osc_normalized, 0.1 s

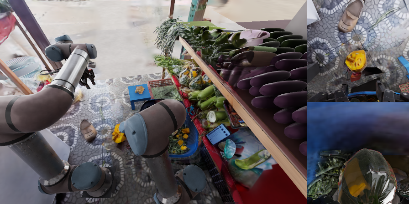R 331 -61 204, 17 -65 -75, 97 25 0, 88. L 533 387 551, -19 -25 -95, 95 -28 -12, 52. Camera -111 -40 1163, 64 -1 -77, 2 -100 3

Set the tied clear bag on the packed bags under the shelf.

[0.000, 0.000, 0.000, 0.000, 0.000, 0.000, -0.08, 0.000, 0.000, 0.000, 0.000, 0.000, 0.000, -0.20]
